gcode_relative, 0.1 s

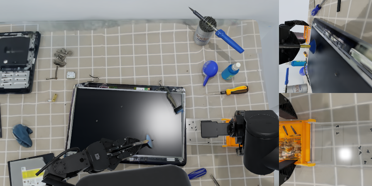R 249 -334 4, -1 -14 -99, 100 -4 0, 87. L 217 -5 97, 28 -83 -48, 94 33 -2, 8. Camera 135 -14 1109, 23 -1 -97, -3 -100 0

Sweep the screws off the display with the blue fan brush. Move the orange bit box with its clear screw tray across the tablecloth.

T1 G91 G1 X0.0 Y0.0 Z0.0 A0.0 B0.0 C0.0 S64.7
T2 G91 G1 X3.3 Y-11.2 Z0.3 A0.0 B0.0 C0.0 S0.0
